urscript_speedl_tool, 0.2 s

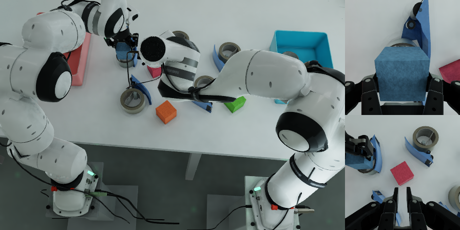R -52 993 670, -3 87 50, 100 7 -6, 17. L -197 1110 795, 0 100 0, 100 0 -2, 61. Camera 1195, 1 92 40, 100 -1 0

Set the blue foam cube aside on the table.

speedl(in_tool([0.000, -0.002, 0.004, 0.00, 0.00, 0.00]), a=5) # right
rq_move(207) # right
speedl(in_tool([-0.052, -0.027, -0.117, 0.00, 0.00, 0.00]), a=5) # left
rq_move(194) # left
